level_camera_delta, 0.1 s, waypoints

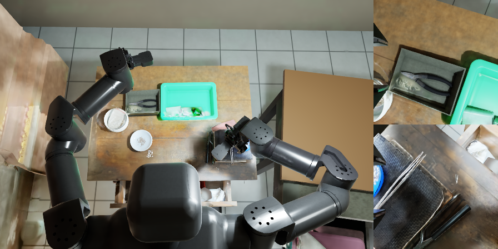R 219 1178 275, 7 100 -3, -67 7 74, 58. L -244 1092 521, 0 100 0, 35 0 -94, 50. Camera 1259, 1 95 30, 100 -1 0

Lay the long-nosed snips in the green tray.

R420499473493442491460 L501500500500500500501
